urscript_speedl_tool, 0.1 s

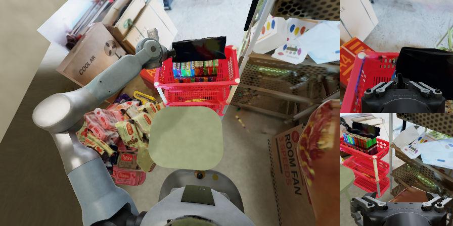R 580 466 91, -32 59 74, 91 -3 42, 104. L -96 598 589, 18 76 63, 98 -18 -7, 9. Camera 1330, -17 91 38, 98 19 0

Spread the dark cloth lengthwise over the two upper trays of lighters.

speedl(in_tool([0.000, 0.000, 0.000, 0.00, 0.00, 0.00]), a=5) # right
rq_move(0) # right
speedl(in_tool([0.001, 0.003, -0.001, 0.00, 0.00, 0.00]), a=5) # left
rq_move(255) # left
